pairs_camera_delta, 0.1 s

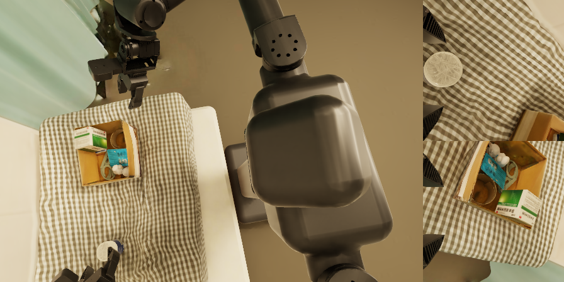R -285 -142 777, -42 45 78, -53 -83 19, 61. L -362 384 749, -35 -21 91, 74 -66 14, 79. Camera 953, 0 -22 -97

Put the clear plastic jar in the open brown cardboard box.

R: position x=+0 y=+0 z=+0 grip=+1 | L: position x=-1 y=+4 z=+7 rotation rx=-0.3 ry=+0.0 rz=+0.2 grip=-1
